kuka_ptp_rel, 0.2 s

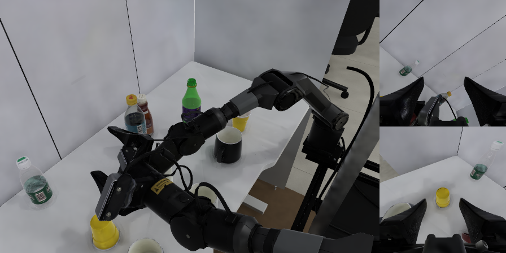R joints 61 139 -116 -2 19 2, 334 260 142, 41 69 -60, 86 -51 0, 73. L joints 0 49 -21 15 -28 -68, 303 285 338, 99 -10 4, -9 -58 81, 89. Camera -41 519 754, 41 -62 -67, -83 -56 0

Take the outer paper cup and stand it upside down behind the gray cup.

R: GRIP(73.6)
L: GRIP(89.8)
